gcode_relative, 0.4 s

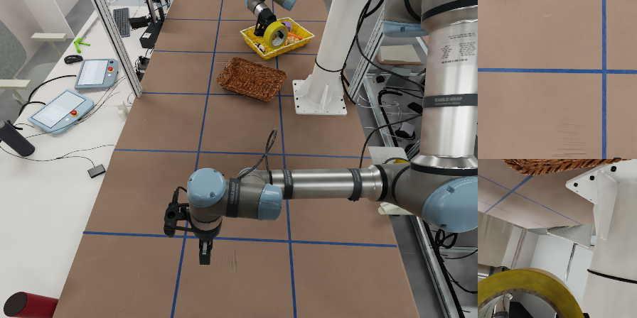R 210 -125 279, -52 84 -14, -80 -54 -26, 22. L 490 881 230, 9 7 -99, 2 -100 -7, 88. Camera 384 1102 988, 2 -57 -82, -100 -3 -1

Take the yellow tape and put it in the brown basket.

T1 G91 G1 X53.2 Y13.2 Z-21.1 A-3.5 B6.5 C-19.0 S0.1
